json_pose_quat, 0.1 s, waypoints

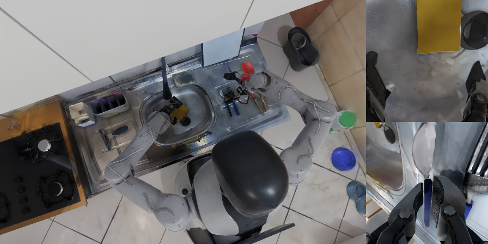R 400 -206 20, 1 62 -79, 0 -79 -62, 10. L 431 119 -27, 22 -32 -92, -88 -48 -4, 97. Camera 194 137 1345, 13 -5 -99, -35 -94 0
{"right": {"position": [0.400, -0.206, 0.020], "rotation": [0.327, -0.945, 0.000, -0.005], "gripper": 0.010}, "left": {"position": [0.431, 0.119, -0.027], "rotation": [0.084, 0.842, -0.502, 0.180], "gripper": 0.097}}

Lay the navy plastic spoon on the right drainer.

{"right": {"position": [0.400, -0.205, 0.019], "rotation": [0.329, -0.944, -0.002, -0.003], "gripper": 0.023}, "left": {"position": [0.436, 0.097, -0.035], "rotation": [0.087, 0.844, -0.499, 0.180]}}
